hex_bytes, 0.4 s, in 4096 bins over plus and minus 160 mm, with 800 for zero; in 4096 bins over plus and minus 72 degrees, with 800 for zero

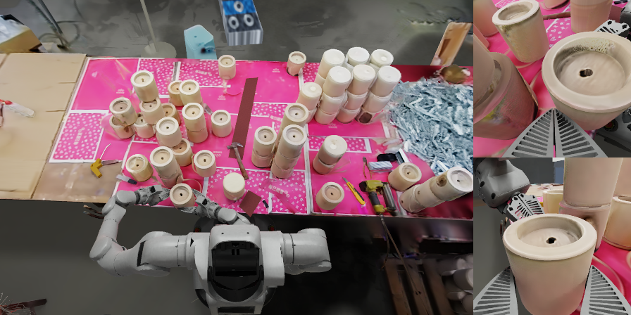R -277 1464 515, -78 44 44, 49 1 87, 118. L -365 1458 553, 51 77 40, 43 18 -89, 0. Camera 1525, 0 88 47, 100 0 0

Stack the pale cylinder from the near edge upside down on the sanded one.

81E8008058038038020DB813821802800800800FFF
